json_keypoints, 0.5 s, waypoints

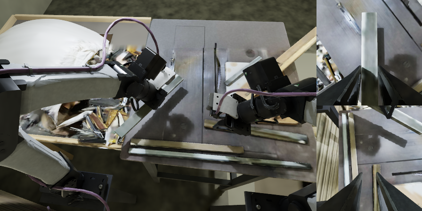R 214 -108 97, 6 55 -83, 100 -9 2, 28. L 304 87 69, 38 -24 -89, -58 -81 -3, 34. Camera -29 12 619, 47 11 -87, 12 -99 -6
{"right": {"points": [206.3, -174.7, 197.2, 189.8, -106.4, 97.0, 237.3, -110.5, 97.8]}, "left": {"points": [258.0, 115.8, 175.8, 288.3, 65.1, 67.9, 319.6, 108.7, 69.6]}}

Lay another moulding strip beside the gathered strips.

{"right": {"points": [218.9, -258.7, 203.8, 201.6, -186.8, 106.5, 248.2, -189.9, 107.2]}, "left": {"points": [233.0, 95.6, 191.6, 255.7, 41.1, 85.2, 287.8, 66.3, 86.9]}}
